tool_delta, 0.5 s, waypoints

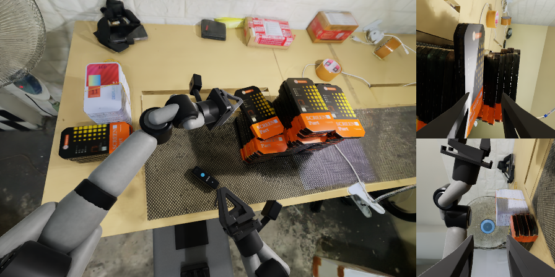R 95 422 23, -47 -1 88, 0 100 1, 32. L 135 404 262, 83 31 47, 27 -95 16, 32. Camera 583, 13 93 35, 99 -14 0

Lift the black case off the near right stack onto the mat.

R500501500500500500499 L507460532472501501501
